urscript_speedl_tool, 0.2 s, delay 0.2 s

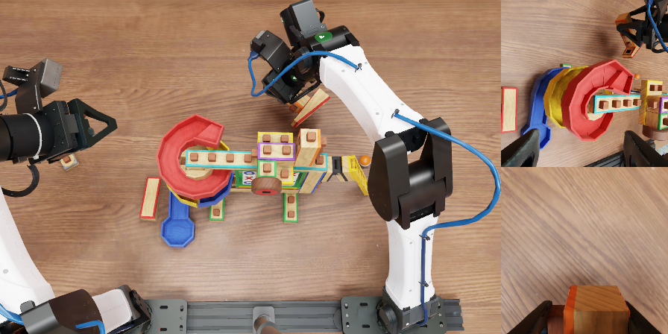R 64 802 445, -33 92 22, 60 2 80, 43. L -221 595 250, 56 73 39, 78 -62 3, 54. Camera 910, 2 95 31, 100 -2 0

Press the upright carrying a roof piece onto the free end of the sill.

speedl(in_tool([0.095, -0.058, -0.055, 0.04, 0.33, 0.64]), a=5) # right
rq_move(255) # right
speedl(in_tool([-0.014, -0.001, 0.009, 0.01, -0.04, -0.10]), a=5) # left
rq_move(109) # left
